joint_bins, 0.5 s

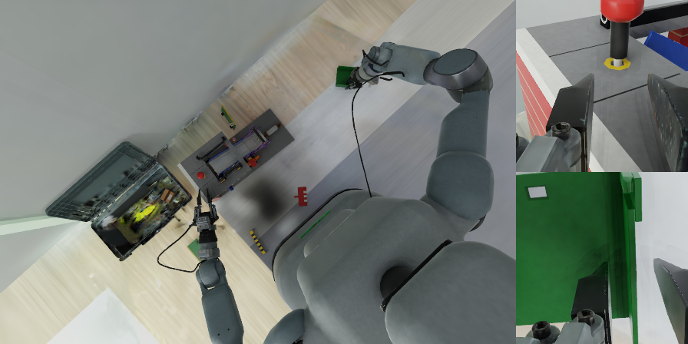R joints -12 31 -82 46 -123 6 33, 364 -567 28, 12 12 -99, -66 75 1, 26. L joints 87 -42 -13 -90 -37 -27 17, 422 226 251, 81 -56 -17, -57 -82 2, 28. Camera 294 68 1283, 4 -4 -100, -68 -74 0

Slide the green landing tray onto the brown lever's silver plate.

127 130 128 126 128 127 128 55 128 128 128 128 128 128 128 70
